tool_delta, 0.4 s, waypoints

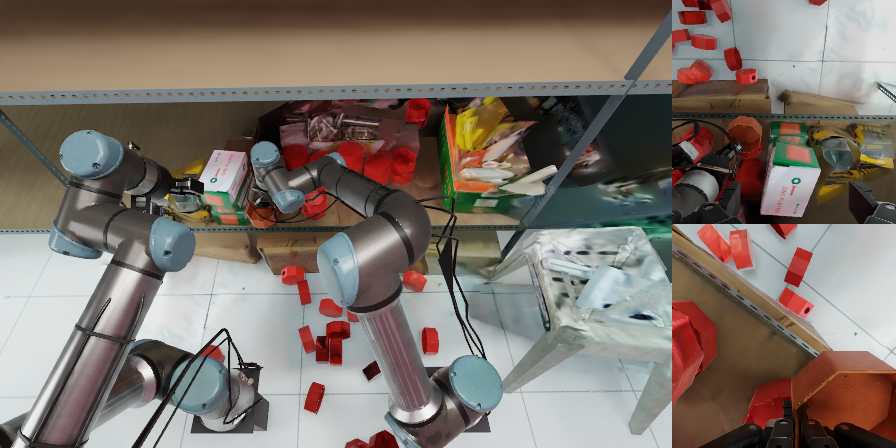R -241 964 749, -12 97 20, -80 2 -60, 5. L -386 644 539, -1 88 48, -100 -1 -1, 87. Camera 1424, -2 82 57, 100 3 0

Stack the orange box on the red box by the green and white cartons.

R438447520498501498495 L500500500500500500501
